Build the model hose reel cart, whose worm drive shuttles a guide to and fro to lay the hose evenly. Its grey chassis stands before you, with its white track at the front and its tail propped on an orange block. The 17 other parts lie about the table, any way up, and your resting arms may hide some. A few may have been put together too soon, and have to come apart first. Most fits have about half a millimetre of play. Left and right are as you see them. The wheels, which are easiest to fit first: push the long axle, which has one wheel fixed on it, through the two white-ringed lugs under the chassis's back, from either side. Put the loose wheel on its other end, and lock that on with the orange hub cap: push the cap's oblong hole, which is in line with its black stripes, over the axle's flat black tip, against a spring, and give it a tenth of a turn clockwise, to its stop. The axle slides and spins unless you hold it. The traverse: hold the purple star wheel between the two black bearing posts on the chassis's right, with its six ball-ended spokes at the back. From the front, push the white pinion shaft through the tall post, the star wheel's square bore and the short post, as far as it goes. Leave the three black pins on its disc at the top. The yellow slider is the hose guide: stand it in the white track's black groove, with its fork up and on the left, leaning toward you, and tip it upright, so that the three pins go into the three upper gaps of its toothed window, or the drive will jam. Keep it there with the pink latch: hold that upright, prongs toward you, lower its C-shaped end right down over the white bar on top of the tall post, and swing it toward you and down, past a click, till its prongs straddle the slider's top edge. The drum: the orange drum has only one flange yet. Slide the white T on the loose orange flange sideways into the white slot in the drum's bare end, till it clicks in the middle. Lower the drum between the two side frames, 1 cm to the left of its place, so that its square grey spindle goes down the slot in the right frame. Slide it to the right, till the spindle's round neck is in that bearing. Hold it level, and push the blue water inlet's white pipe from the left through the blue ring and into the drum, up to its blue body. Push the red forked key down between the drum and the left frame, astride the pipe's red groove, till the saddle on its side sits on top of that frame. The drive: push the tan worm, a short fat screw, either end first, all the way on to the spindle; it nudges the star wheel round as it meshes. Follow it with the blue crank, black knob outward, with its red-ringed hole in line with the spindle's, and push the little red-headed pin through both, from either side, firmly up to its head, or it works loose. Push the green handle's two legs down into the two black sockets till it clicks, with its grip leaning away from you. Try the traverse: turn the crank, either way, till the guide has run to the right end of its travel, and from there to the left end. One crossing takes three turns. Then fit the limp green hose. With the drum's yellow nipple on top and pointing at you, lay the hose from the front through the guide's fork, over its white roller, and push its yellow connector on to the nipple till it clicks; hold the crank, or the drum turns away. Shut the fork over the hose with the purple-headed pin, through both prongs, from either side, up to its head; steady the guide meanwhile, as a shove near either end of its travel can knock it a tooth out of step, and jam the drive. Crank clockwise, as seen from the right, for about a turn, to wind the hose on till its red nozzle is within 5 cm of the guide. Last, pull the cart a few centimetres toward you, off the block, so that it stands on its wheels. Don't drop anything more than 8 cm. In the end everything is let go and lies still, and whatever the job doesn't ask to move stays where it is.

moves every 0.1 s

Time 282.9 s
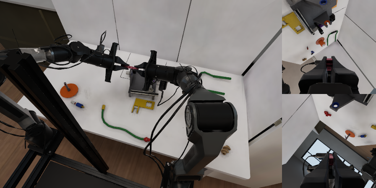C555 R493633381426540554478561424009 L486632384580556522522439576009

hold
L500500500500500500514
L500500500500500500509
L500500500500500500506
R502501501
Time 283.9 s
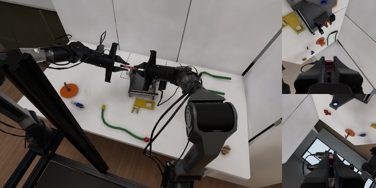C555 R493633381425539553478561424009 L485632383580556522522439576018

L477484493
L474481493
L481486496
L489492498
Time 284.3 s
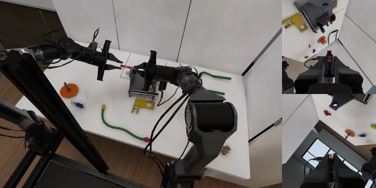C555 R493633381425539554478561424009 L479628382580557521523440576018

L495496500
L497497500
L497497500
L497497500
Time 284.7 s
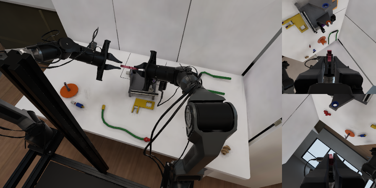C555 R493633381425539554478561424009 L479627381580557520523440576018

L498497500
L498499500
hold
hold
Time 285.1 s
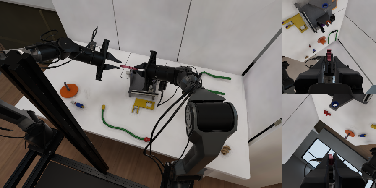C555 R493633381425539554478561424009 L478627381580557521523439576018

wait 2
R511494493
R522489485
R529489478501499498491
R529492474502498497491
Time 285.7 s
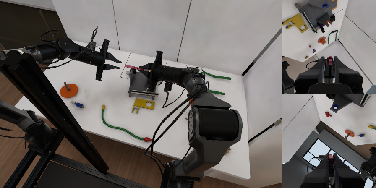C555 R500630377426539555477562425009 L478627381580557521523439576018

R522507471505495492491 L503508496504504505500
R518521470507493488491 L506517492508508510500
R511520477507493489491 L506517493507507509500
R510523478508493487491 L508520493508508510504
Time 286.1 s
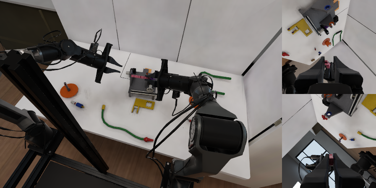C555 R505635369428544554487568428009 L479631379576562519534437570019

R511525477510493486491 L509522494508508511500
R510522480509494488491 L508519495507506510500
R511525479509494487491 L509520495508507511500
R513527478510494485491 L510519495510508511500
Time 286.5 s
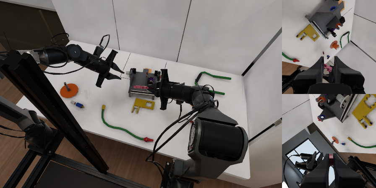C555 R508643361430548553501575434009 L480638375569570516549437561021

R512522482509495487491 L510515497509507509500
R512524481510495487491 L510516497509507509506
R514526479511494486491 L511517496510508510506
R512522482509495488491 L510514497508507508500
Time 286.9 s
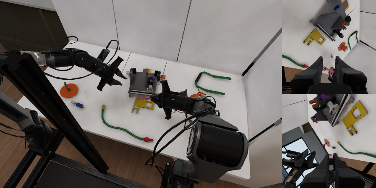C555 R512652354433552553516580442009 L481645373562577517562440550027

R512523481509494487491 L511516496509508509500
R513526479510494486491 L512518495510508510500
R511522482509495488491 L511515495508507509500
R512524481510495487491 L511516495509508509506
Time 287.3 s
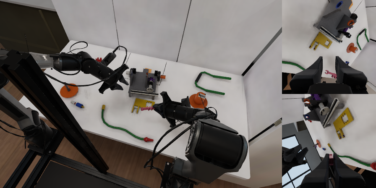C555 R515660347437556554530581451009 L482651370554582518573444539028

R513526480510494486491 L511517494510509510506
R511523482509495488491 L510515493508508509500
R511525480509494487491 L510518493508508510500
R512528478509494487491 L510520492509509512500
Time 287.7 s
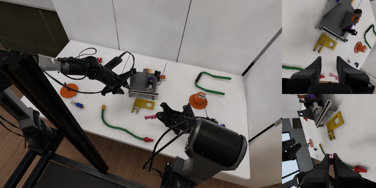C555 R518666342441558556542581460009 L484656368547586521581449528032

R510523481508495489491 L509517493508508510500
R505514489505496493491 L509519492509509511506
R502505496502498497491 L510521491510510512506
R501502499 L512525489511512515506
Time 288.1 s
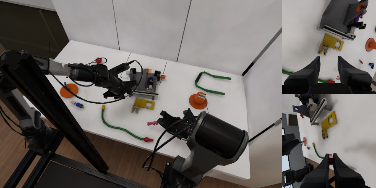C555 R521672337444560557552579468009 L486664365536590525591460512038

L512527489512512516500
L511527489512512516500
L511527489512512516500
L508518492508508510500
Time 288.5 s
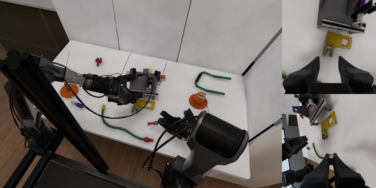C555 R521672337445560557552579467009 L488673362524592532597476494040

L508516493508507509505
L508515493507507509505
L508516492508507509500
L507511494505505506500
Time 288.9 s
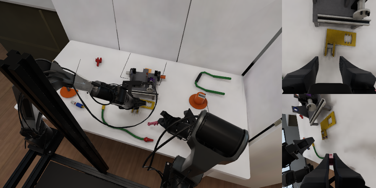C555 R521672337445560557552579467009 L489678360518591537598487485045

L506509495505504505500
L506508496504504505500
L506509495505504505500
L506509495505504505500
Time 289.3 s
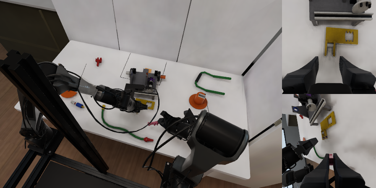C555 R521672337445560557552579467009 L490680359515591539598492481045

L506509495505505505500
L506509495504504505500
L505507496503503504500
L504504497502502502500
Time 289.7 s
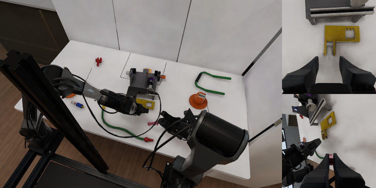C555 R521672337445560557552579467009 L491683358511590542597498477045

L503502498
L503501498
L503501498
L503501498
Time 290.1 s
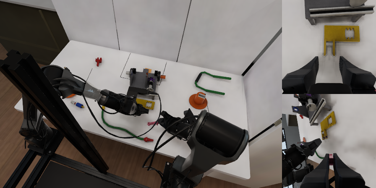C555 R521672337445560557552579467009 L491683357511590543597499476045

L503501498
L502501499
hold
hold
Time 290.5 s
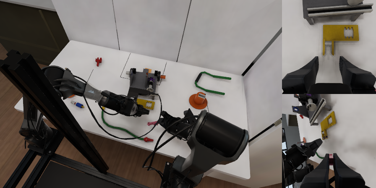C555 R521672337445560557552579467010 L491683357512590543597499475045

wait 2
L500507505
L501513509
L501519511500499500500
L502521512
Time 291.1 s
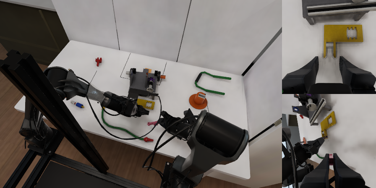C555 R521672337445560557552579467010 L491687359510589544597501476045

L503514509
L503512508
L503511507
L503511508
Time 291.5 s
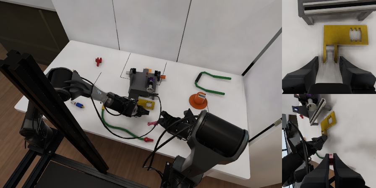C555 R521672337445560557552579467010 L491692361510589544597501476045

L503509506
L502505504
L502502502
L502501502
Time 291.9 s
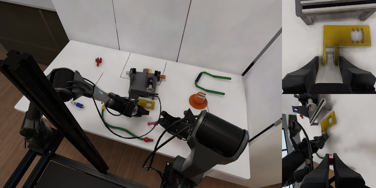C555 R521672337445560557552579467010 L491693362510589544597501476045

L502501502
L502501502499499499460
L501501502499499499460
L501500501499499500470
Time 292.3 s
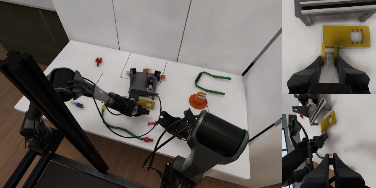C555 R521672337445560557552579467010 L492693362510589544597500476032

L500500500499500500469
L500500500499500500469
L500494498
L500487498
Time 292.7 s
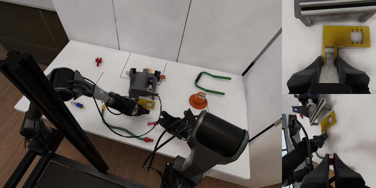C555 R521672337445560557552579467010 L492693363510590543597500476032

L500488498
L499489499
L499492500
L499493501
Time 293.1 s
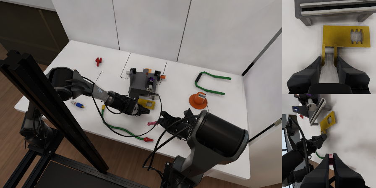C555 R521672337445560557552579467010 L492692362511590542597500476032

L499493501
L499493500
L499495500
L500497500
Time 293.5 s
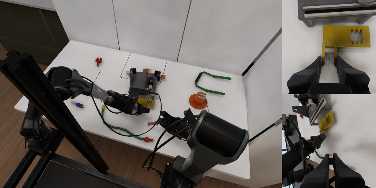C555 R521672337445560557552579467010 L492691362510590543597500477032

hold
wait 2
L494495499494496501490
L486490499488492502490
L485486501482492504490
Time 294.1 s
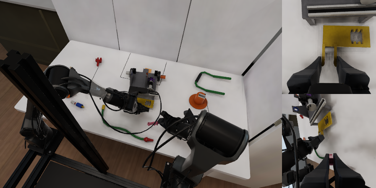C555 R521672337445560557552579467009 L491689361509592539598500479032

L487485504479493504490
L492486506478497505490
L496487505477499504490
L498492503484501503490
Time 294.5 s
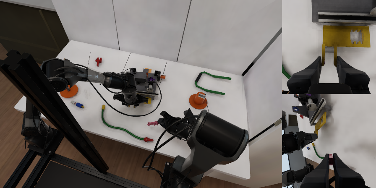C555 R521672337445560557552579467009 L488683363503599517599500487032

L498499501491501502490
L497505499497500502490
L497507500
L498507501
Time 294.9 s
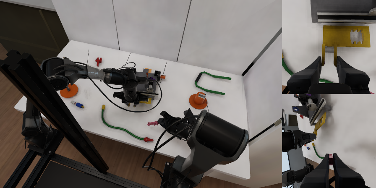C555 R521672337445560557552579467009 L488681363502600510599500485032

L498506501
L499503501
L499501501
L500501501
hold
L500499504498500500509
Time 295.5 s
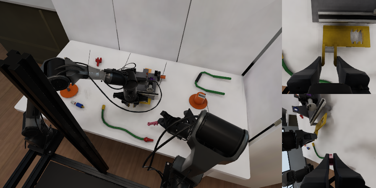C555 R521672337445560557552579467009 L488682364501600509599501485032

L500497507497500500500
L502496510496500500500
L502495511496501500500
L501492507497501500500
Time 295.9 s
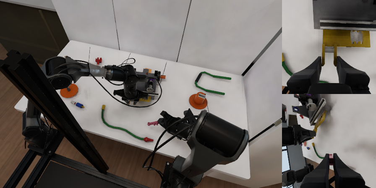C555 R521672337445560557552579467009 L488682367501600506599500487032

L501490502
L501489499499502500500
L502489498500503499500
L502487500502503498500
